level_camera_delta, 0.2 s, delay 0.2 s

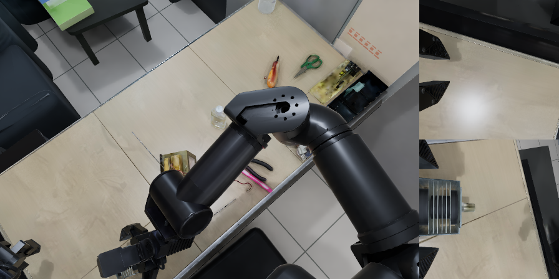R -214 850 -45, -53 82 -20, -35 0 94, 103. L -435 771 -30, -15 98 11, 58 0 82, 32. Camera 904, 0 95 33, 100 0 0

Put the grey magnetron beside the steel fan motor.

R498503500500500500499 L500500500500500500499
